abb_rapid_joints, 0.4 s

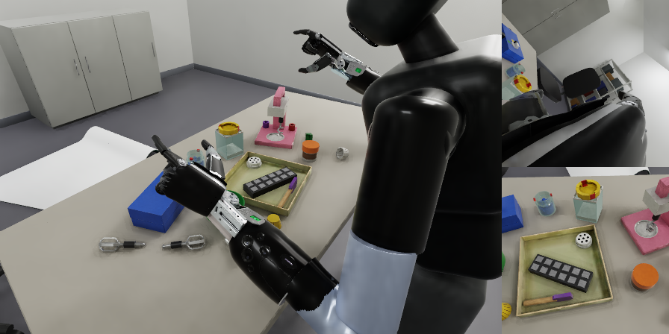R joints -35 -52 -6 -104 1 -12 -3, 405 -252 284, 49 86 11, 37 -32 87, 98, tips 3 -18 144, -8 95 134, -10 40 76, -28 43 76, -45 48 72. L joints -15 20 6 -114 -5 -8 31, 353 285 228, 82 -35 45, 15 90 41, 93, tips -22 -22 140, -12 83 132, 0 49 79, 16 48 69, 34 54 70. Camera -32 591 496, 49 -67 -56, -81 -59 0
T_ROB_R: MoveAbsJ [-34.5,-52.3,-5.6,-103.6,1.4,-12.0,-2.7], vmax, fine, tool0;
T_ROB_R: g_MoveTo 98.0;
T_ROB_R: Set_thumb [3.3,-18.2,143.8];
T_ROB_R: Set_index [-8.1,95.4,134.2];
T_ROB_R: Set_middle [-10.3,40.2,75.7];
T_ROB_R: Set_ring [-27.9,43.4,75.8];
T_ROB_R: Set_little [-45.3,47.7,72.2];
T_ROB_L: MoveAbsJ [-15.0,20.4,5.9,-113.7,-4.8,-8.0,31.1], vmax, fine, tool0;
T_ROB_L: g_MoveTo 93.0;
T_ROB_L: Set_thumb [-22.1,-22.1,140.0];
T_ROB_L: Set_index [-11.6,83.4,131.6];
T_ROB_L: Set_middle [0.3,49.0,79.2];
T_ROB_L: Set_ring [16.2,48.0,68.9];
T_ROB_L: Set_little [34.3,54.5,69.6];

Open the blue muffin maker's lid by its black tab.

T_ROB_L: MoveAbsJ [-13.7,25.1,5.3,-111.6,-13.3,-9.1,29.5], vmax, fine, tool0;
T_ROB_L: g_MoveTo 35.9;
T_ROB_L: Set_thumb [-20.8,8.8,141.9];
T_ROB_L: Set_index [-10.6,67.6,128.7];
